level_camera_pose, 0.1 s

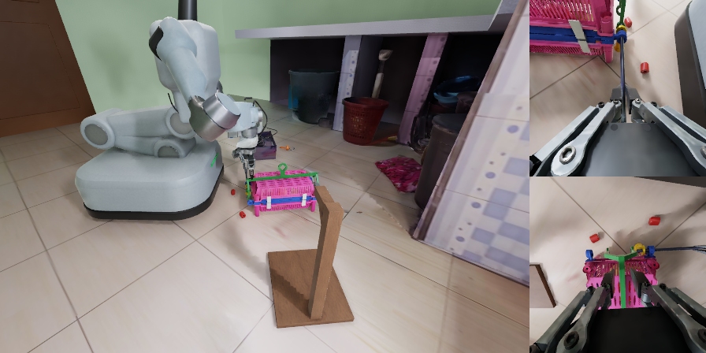R -64 539 954, 3 100 1, -13 0 99, 30. L -108 624 1157, 2 73 -68, -99 -9 -13, 8. Camera 712, 0 49 87, 100 0 0
R484635488503600501487500599030 L473656539502573432401491487008

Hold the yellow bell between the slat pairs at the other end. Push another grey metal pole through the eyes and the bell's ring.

R483638488502600500486500599030 L473656539503573432401491487000
